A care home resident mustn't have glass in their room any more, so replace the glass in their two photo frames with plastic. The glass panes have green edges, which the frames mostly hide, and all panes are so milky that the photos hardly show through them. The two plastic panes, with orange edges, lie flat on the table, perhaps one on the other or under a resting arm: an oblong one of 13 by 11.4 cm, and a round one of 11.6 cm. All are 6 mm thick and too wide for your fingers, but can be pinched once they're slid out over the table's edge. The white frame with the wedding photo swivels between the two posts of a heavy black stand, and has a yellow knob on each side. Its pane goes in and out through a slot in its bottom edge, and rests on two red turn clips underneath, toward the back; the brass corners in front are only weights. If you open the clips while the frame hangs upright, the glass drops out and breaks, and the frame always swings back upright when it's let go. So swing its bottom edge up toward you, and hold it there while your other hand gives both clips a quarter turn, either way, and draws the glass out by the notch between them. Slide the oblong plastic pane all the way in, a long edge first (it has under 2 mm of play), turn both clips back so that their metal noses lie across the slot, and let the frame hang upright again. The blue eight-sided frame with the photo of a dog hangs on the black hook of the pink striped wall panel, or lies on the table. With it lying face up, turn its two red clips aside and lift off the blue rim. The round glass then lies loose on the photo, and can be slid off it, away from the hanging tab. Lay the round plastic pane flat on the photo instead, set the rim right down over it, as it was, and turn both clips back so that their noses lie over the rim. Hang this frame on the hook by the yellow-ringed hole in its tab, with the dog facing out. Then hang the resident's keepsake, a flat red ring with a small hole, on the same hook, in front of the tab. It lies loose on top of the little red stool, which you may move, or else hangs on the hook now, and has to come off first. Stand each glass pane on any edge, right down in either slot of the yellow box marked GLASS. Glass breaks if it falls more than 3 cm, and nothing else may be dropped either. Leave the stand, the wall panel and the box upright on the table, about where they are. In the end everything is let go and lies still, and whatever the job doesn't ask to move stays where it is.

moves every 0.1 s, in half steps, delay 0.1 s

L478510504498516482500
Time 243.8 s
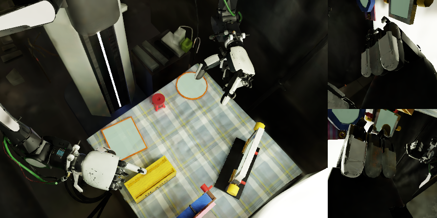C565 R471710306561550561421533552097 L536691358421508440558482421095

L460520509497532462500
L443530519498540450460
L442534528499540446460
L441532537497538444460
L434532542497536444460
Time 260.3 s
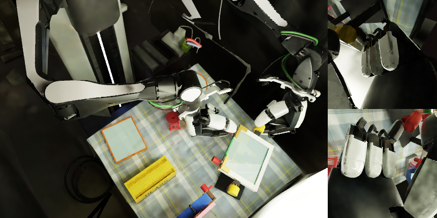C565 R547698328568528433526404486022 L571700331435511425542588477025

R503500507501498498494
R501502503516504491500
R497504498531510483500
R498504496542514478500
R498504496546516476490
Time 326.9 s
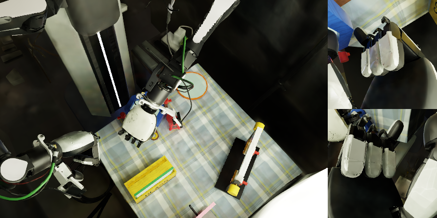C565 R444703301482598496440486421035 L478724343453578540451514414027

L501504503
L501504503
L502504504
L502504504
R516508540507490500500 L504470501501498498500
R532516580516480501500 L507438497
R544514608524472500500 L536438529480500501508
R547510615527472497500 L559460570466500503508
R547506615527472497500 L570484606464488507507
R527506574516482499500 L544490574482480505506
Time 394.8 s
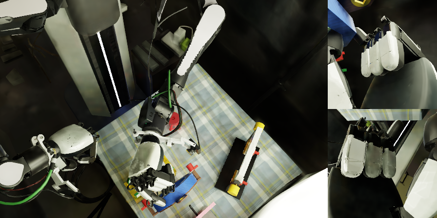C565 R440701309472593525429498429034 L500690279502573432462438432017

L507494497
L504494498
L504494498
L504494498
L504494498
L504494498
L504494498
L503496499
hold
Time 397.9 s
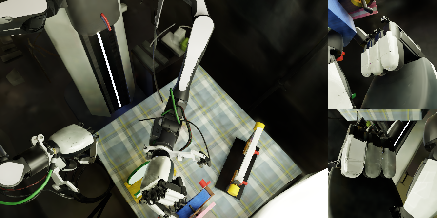C565 R440701309472593525429498429034 L509692269509562422458431441017

L501508498498500499518
L496506502500500500518
L498502503500500500513
L499504502502500501509
L499506502502500501507
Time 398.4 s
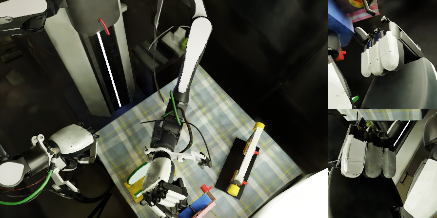C565 R440701309472593525429498429034 L509692268510561421457431441024

L499506502502500501505
L499506502502500501505
L499508502
L499508502
L500506500
L500506500
L502506501
L499506502
L500506500
L502506501
L502506501
L500506500
L483500515510502510500
L464494531517504517500
R545504526505488496506 L466458539517506521500
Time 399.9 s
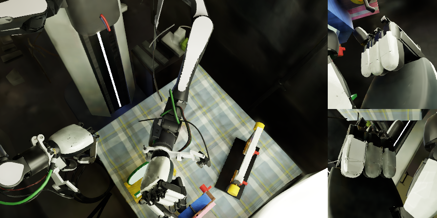C565 R440701309472593525429498429034 L507692270508564423459432439026

R593510552507476490506 L486430541512506521500
R630510572507468486523 L514400539501504516500
R637510580506466487523 L530388538493502510500
R635508579504468488518 L533382537490500508500
R635504579502470487512 L527380538488500506500
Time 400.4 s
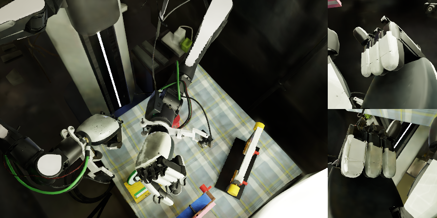C565 R460704319472593523442503419048 L505670278497565424465428440026

R632504579500470490508 L524380539487502508500
R631506581498472492507 L523380540487502508500
R632510584497474491506 L526380540487502505500
R631516585494476491505 L526380540485502507500
R628528586492478494505 L526382540488504506500
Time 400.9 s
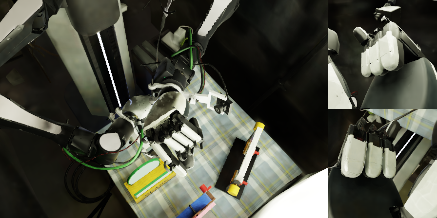C565 R491707337475596515460504408053 L510635288493553416468418451026

R625536586491482496505 L524384539488506506500
R580524560494488498505 L517432524492504504500
R537510538498492499505 L510482510
R508502513502496501505 L500514500
R502500501500500500505 L496512499
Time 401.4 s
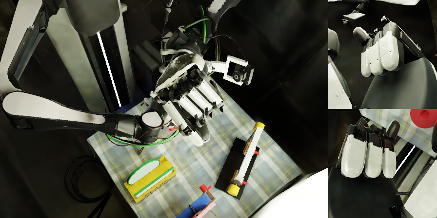C565 R507711347477597508467500406053 L515619293490547412470414458026

R500500500500500500505 L496508499
R500500500500500500505 L497508501
L498508499
L498508499
L498508499
L498508499
L498508499
L498506499
L498508499
L498508499
R499512497 L498508499
R498524496 L498506499
R497538498 L498506499
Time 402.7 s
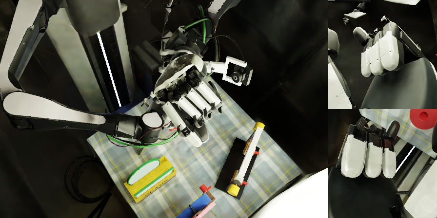C565 R507713347477597508468500405053 L514619293490547412470415458026

R497548501 L498506499
R499532502501502503465 L498508499
R501514503501502503465 L498508499
R502502504500500500477 L498506499
R503500502500500500481 L498506499
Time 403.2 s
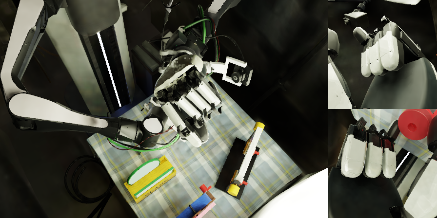C565 R507719347476597508467500406043 L514620293490547412470415458026

R502500501500500500481 L498504499
R502502501500500500481 L500504500
R502484501
R503466499
R503452499
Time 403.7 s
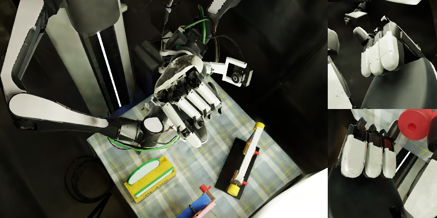C565 R507718347475597508467500406043 L514620293490547413470415457026

R501450498
R499468497
R501486498
hold
hold
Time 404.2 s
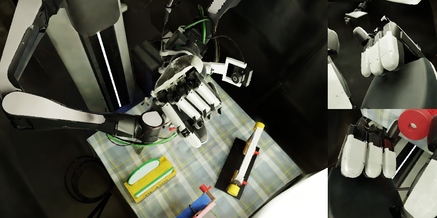C565 R508710347477597508467500406043 L514620293489548413469415457026

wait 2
R501480452489504488490
R503458407478508472490
R499444375471514461490
R491440368468516458490
R486440369468518458490
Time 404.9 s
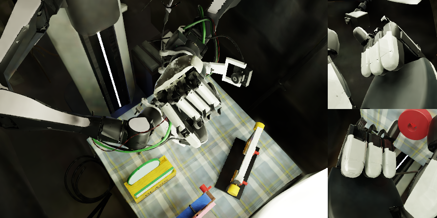C565 R509702328499600491463491408043 L514620293489548413470415457026

R486438372467520456490
R486438372465522456490
R484440372463524458490
R488440373464524461490
R494444372465524466490
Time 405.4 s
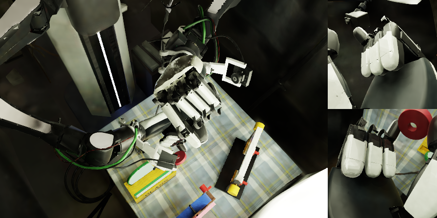C565 R508686300533585458446481418043 L514620293489548413470415457026

R509450368466524469490
R524452366466522469490
R517476415480514484490
R509500472495506497490
R507506505
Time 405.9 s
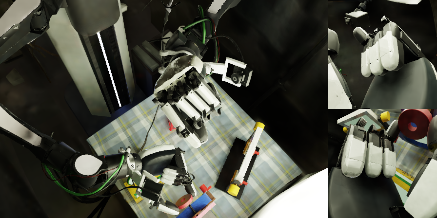C565 R510676275540565435430476433043 L514620293489548413470415457026

R505502506
R503500502
hold
R503502502
R503500502
R502500504
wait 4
R504504498
R505506496
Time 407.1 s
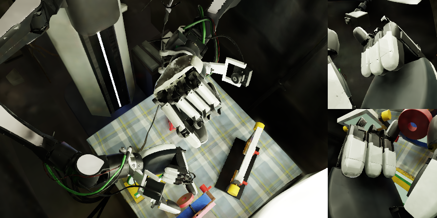C565 R511677276541565436431476432043 L514620293489548413470415457026

R508508491
R512510486498498499490
R513512485
R512516486498500499490
R511518491490500493490
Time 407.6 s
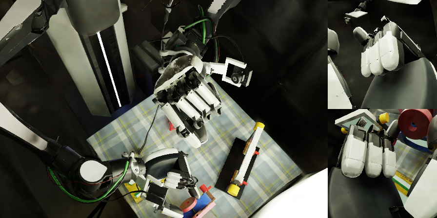C565 R513678274542564435431476432043 L514620293489548413470415457026

R512522494482500488490
R507526493479502485490
R507524490478502482490
R506522492483502486490
R506522492487502491490
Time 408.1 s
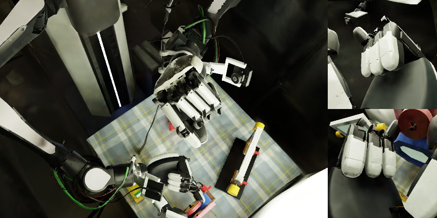C565 R515680272551544426428475435043 L514620293489548413470415457026

R503514495492502494514
R502506497498502499506
R499502502500500500515
R498500503500500500514
R496500502500500500511
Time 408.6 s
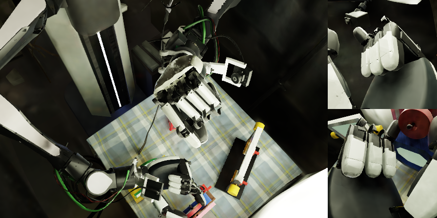C565 R516681271552538423427474437046 L514620293489548413470415457026

R497500501500500500508
R497500498500500500506
R498500499500500500506
R498500499500502500505
R499502497500502500505
R498502499500500500505
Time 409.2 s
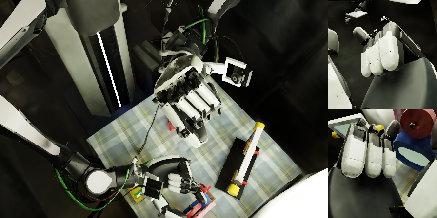C565 R516681272552538424426474437051 L514620293489548413470415457027

R498502499500500500505
R499500497500500500505
R499500497500500500505
R499500497500500500505
R498500499500502500505
